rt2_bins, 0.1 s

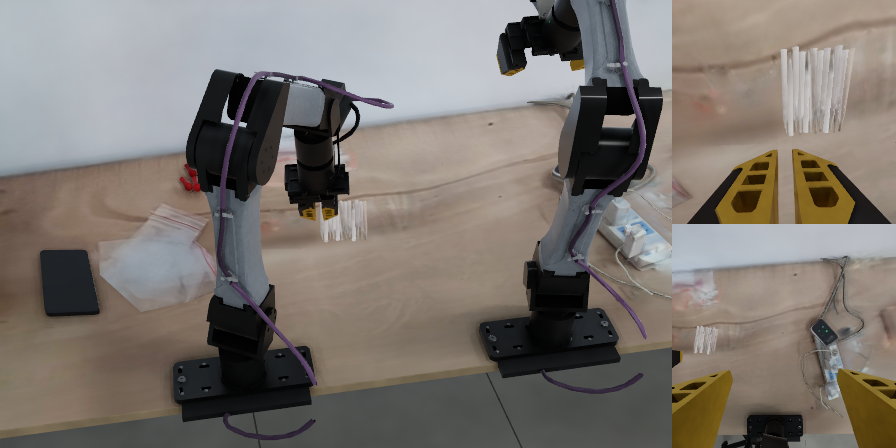R 273 -271 307, 47 0 -88, 0 -100 0, 93. L 273 77 62, 16 -6 -98, -15 -99 4, 8. Camera -795 229 972, 75 -13 -65, -17 -99 0

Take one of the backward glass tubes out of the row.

0 128 128 128 128 128 128 0 128 128 127 129 128 128 236
